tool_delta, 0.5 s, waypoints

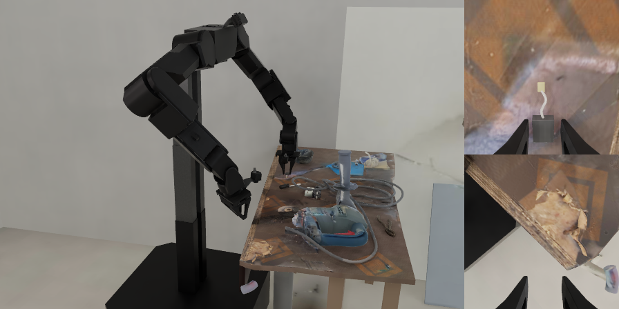R 28 661 1276, 29 94 19, 55 0 -84, 27. L 245 780 1910, -1 100 -3, -97 0 26, 25. Base. Camera 792, 0 34 94, 100 0 0

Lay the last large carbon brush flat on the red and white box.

R501500499499500499502 L501502500501500500483 B500500500
